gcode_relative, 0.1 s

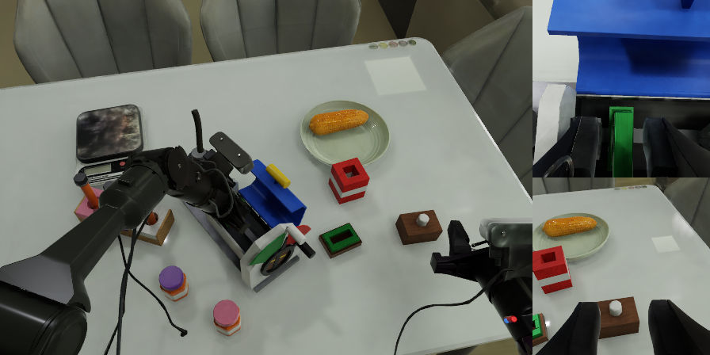R 264 -336 184, 90 -15 -42, -16 -99 0, 30. L 426 -4 88, 23 -44 -87, -87 -49 2, 26. Camera 13 7 743, 57 -9 -82, -16 -99 0

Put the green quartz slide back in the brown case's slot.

T1 G91 G1 X0.0 Y0.0 Z0.0 A0.0 B0.0 C0.0 S30.7
T2 G91 G1 X0.2 Y-0.9 Z-1.4 A0.0 B0.0 C0.0 S26.2
